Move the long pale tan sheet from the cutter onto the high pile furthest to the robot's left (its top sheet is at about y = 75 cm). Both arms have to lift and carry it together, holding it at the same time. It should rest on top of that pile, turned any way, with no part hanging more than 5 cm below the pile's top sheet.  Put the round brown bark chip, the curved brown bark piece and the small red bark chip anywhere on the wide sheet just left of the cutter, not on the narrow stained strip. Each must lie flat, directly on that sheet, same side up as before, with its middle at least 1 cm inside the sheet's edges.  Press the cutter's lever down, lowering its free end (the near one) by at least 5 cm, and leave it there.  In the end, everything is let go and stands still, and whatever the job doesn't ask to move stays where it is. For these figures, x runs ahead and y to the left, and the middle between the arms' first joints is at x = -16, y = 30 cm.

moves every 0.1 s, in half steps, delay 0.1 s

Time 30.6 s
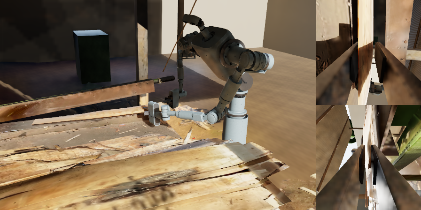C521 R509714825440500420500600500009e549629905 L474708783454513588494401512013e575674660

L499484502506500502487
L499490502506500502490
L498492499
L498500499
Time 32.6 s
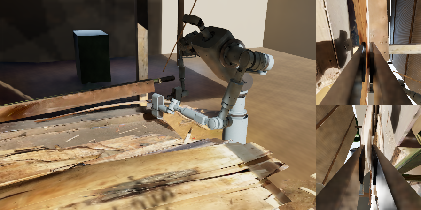C521 R514704819442492419493600495009e550627906 L480692778453509588502401511004e574677642

hold
hold
hold
hold
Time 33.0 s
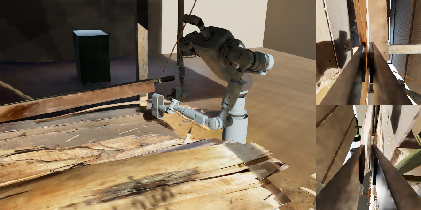C521 R514704819442492419492600496009e550627906 L480692778453509588503401511004e575677643

hold
hold
hold
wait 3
R503496491 L503494491
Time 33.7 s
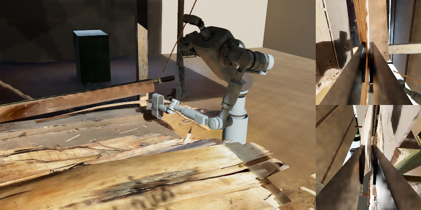C521 R514704819442492419491600497009e550627906 L480691778453509588504401512004e577678643

R505492480 L507490481
R506488477 L508490477e552522514
R508486477 L509490476503498499497e560524523
R505490485 L503490480
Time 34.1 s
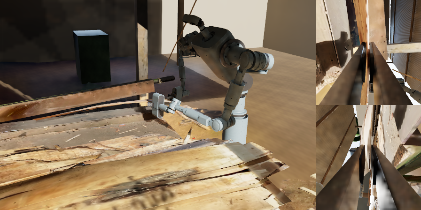C521 R515702815442492419491600497009e550627906 L481689773453508588504401512004e582680644

R503492484498498499493 L506492483
R505490479 L508490477e535512508
R506488477 L509488476500498500497e538512512
R508488477 L506486477
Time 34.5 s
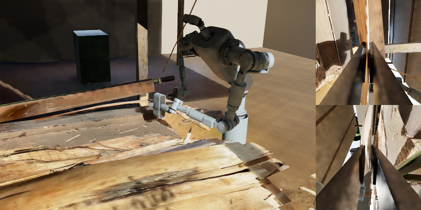C521 R516700811443492419491600496009e550626906 L483687769452508587504401511004e589683645

R508488477 L508490477
R508488477 L509490476
R506488477499498502493 L509488476e527508503
R506488477 L508488477e528508506
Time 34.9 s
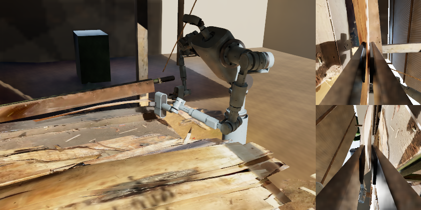C521 R518697806443492418491600496009e551626906 L485685764452509587504401512004e593684644

R505488479 L506488477
R508488477 L509488476500498500497
R508488477 L509490476
R506488477 L508490477
